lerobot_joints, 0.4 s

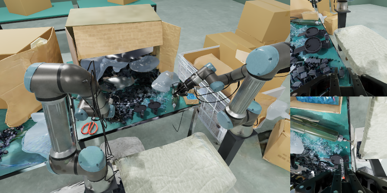R joints 91 -96 147 -156 -46 -74, 345 -151 136, 17 69 -70, -98 18 -6, 10. L joints 65 -73 137 -156 -135 -93, 342 258 48, -27 -65 -71, -93 38 0, 27. Camera -512 412 1005, 70 -27 -66, -36 -93 0
{"right_j1.pos": 91.3, "right_j2.pos": -95.9, "right_j3.pos": 146.5, "right_j4.pos": -155.5, "right_j5.pos": -46.4, "right_j6.pos": -73.8, "right_grip.pos": 11, "left_j1.pos": 65.4, "left_j2.pos": -73.0, "left_j3.pos": 137.3, "left_j4.pos": -156.3, "left_j5.pos": -135.0, "left_j6.pos": -93.2, "left_grip.pos": 31}

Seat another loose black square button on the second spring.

{"right_j1.pos": 108.3, "right_j2.pos": -76.7, "right_j3.pos": 140.6, "right_j4.pos": -182.5, "right_j5.pos": -53.0, "right_j6.pos": -53.2, "right_grip.pos": 0, "left_j1.pos": 65.3, "left_j2.pos": -73.0, "left_j3.pos": 137.3, "left_j4.pos": -156.4, "left_j5.pos": -135.0, "left_j6.pos": -93.2, "left_grip.pos": 31}
